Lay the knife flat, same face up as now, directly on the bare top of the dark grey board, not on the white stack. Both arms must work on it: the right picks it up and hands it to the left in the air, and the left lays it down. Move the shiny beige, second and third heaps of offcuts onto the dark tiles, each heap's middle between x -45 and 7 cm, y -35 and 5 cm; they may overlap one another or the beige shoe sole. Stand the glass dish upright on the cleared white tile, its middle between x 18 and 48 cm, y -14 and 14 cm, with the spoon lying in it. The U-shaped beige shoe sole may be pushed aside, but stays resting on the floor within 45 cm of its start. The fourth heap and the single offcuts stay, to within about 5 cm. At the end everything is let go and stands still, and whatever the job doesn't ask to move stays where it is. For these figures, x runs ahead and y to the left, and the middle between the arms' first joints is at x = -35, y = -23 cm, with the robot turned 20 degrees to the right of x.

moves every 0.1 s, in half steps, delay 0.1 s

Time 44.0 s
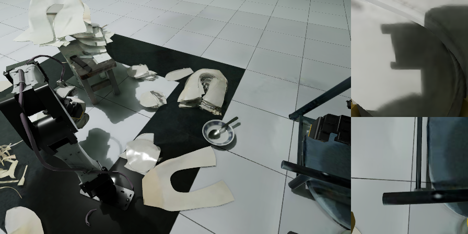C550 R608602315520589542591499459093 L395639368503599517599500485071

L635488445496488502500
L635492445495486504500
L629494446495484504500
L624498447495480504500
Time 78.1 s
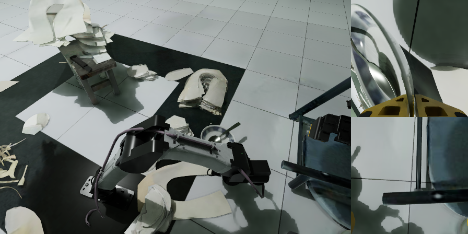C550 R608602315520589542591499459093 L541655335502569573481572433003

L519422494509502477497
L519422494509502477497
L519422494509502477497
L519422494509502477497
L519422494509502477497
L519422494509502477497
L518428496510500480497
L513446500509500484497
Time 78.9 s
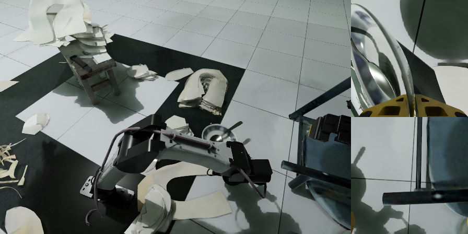C550 R608602315520589542591499459093 L543649334508568573485574434003

L505472504506498492497
L499492504
L499496504
L499496504
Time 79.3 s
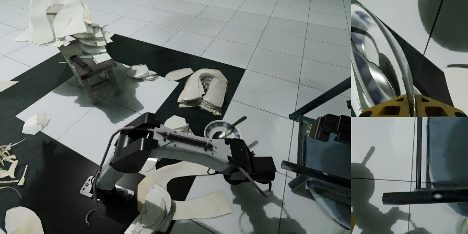C550 R608602315520589542591499459093 L544646334510566574488575435003

L499496504
L499496504
L499496504
L499496504
L500496503
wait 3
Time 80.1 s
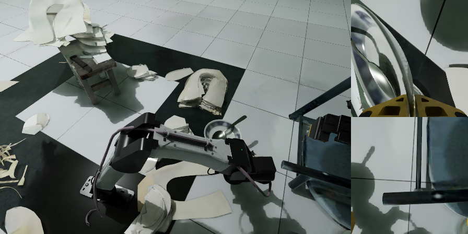C550 R608602315520589542591499459093 L543645334509565575488576436003

hold
hold
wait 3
L479510522500500503497
L458518544501498506497
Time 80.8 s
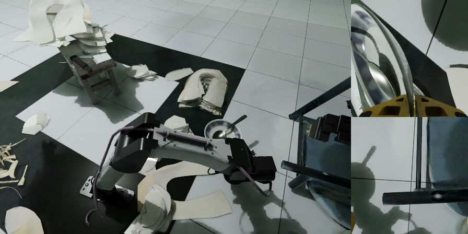C550 R608602315520589542591499459093 L544645334510565575489576436003

L428518564500498510497
L405514584499496512497
L391508594497494510497
L383506590494494511497
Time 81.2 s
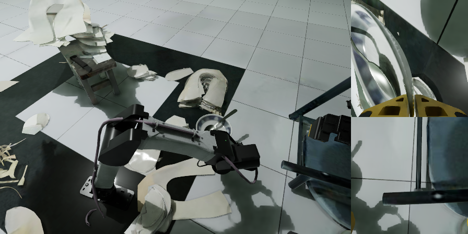C550 R608602315520589542591499459093 L532646347508564576493577436003

L379510587494494511497
L381518584493494512497
L381524581492494514497
L382530579490494513497
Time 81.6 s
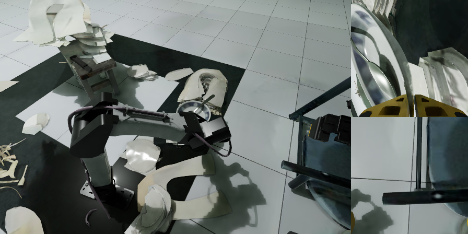C550 R608602315520589542591499459093 L516643361502563578499578437003

L383532578489498512497
L387536576489502512497
L390540575489506512497
L394546573487510510497
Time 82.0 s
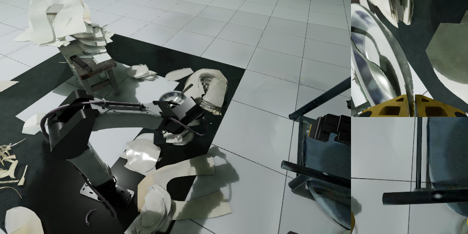C550 R608602315520589542591499459093 L496644378495562578505578438003

L397552573484516511497
L405556572484520511497
L412574569480526510497
L417594568477532511497
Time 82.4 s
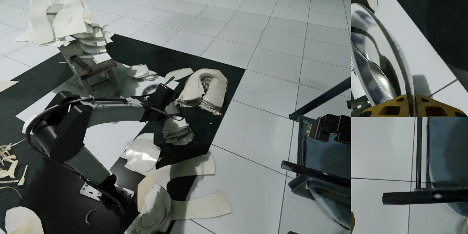C550 R608602315520589542591499459093 L474647396491562578507579439003

L427590578480536507497
L437586585481542506497
L445582584484546501497
L453574587488548496497
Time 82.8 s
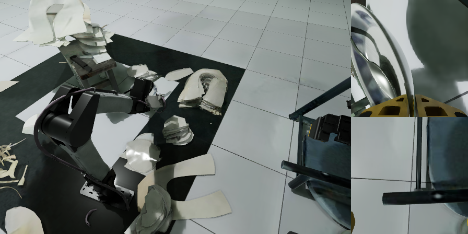C550 R608602315520589542591499459093 L458655410492564576502576436003

L471566580492546494497
L485564568493544492497
L506574532492540491497
L518586503490534490497
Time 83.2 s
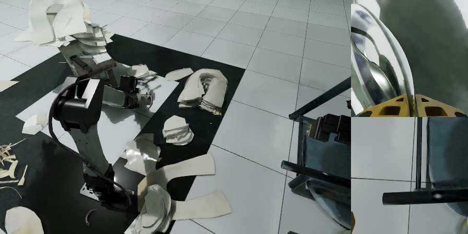C550 R608602315520589542591499459093 L446665424499567574493574433003

L526576489490528490497
L526570482490522490497
L527530490497518490497
L530504497501516488497
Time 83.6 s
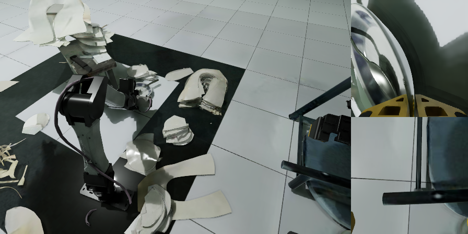C550 R608602315520589542591499459093 L447669426503566575490575434003

L528504496500516490531
L528506496500516490531
L526506495498514489520
L525508493498514489500
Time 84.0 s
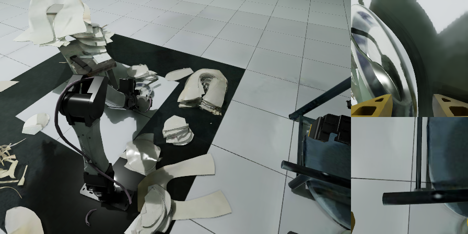C550 R608602315520589542591499459093 L447669426503565576490575435033

L525508493498514489500
L525508493497514490500
L525508493497514490500
L525508493497514490500
L523510492497514490500
L523510492497514490500
L523510492497514490500
L523510492497514490500
L523510492497514490500
L523510492497514490500
L520510493497512490500
L514510491496510495500
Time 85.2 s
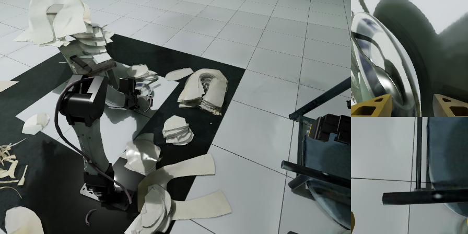C550 R608602315520589542591499459093 L449668426507565576490576436033

L512510491498508496500
L510510493498506496500
L510512490497506498500
L510514490495506496500
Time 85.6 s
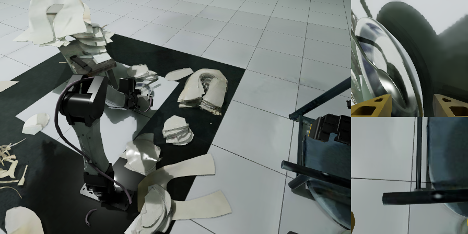C550 R608602315520589542591499459093 L449668427508564576490576436033

L508514489495506496500
L507514490495506496500
L510514490495506496500
L510514490495506496500
L510514490497506498500
L508514489497506498500
L507514490495506496500
L508516489494506498500
L508514489494506498500
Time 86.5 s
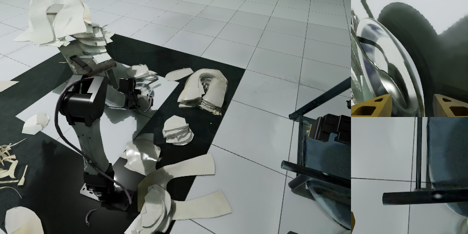C550 R608602315520589542591499459093 L450668427509564576490577437033

L508514489494506498500
L507514490495506496500
L507512490497506498500
L507512490497506498500
L505502469494506498500
L504492448491506498500
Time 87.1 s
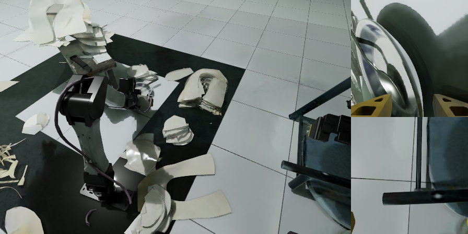C550 R608602315520589542591499459093 L450668426509564576490576436033

L497462426491506498500
L495438416494504498500
L496418415497504498538
L495410416498504496538
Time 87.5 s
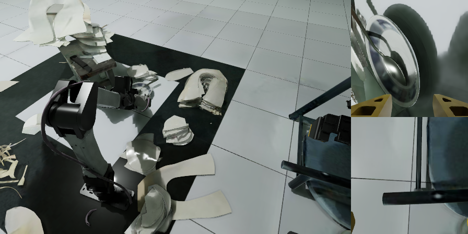C550 R608602315520589542591499459093 L448658416509566574490575435043

L496428438500504497540
L500446460500504497523
L502488477495504496511
L503506490494506498500
